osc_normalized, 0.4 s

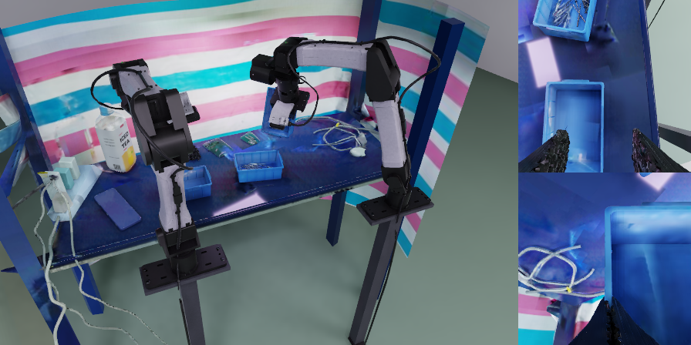R 313 -119 162, 28 -30 -91, 72 70 -1, 2. L 233 235 194, -3 -56 -83, -100 5 0, 43. Camera -679 386 842, 72 -29 -63, -37 -93 1

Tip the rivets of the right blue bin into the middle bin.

[-0.213, -0.324, -0.055, 0.461, 0.386, -0.375, 1.00, 0.000, 0.000, 0.000, 0.000, 0.000, 0.000, 0.06]
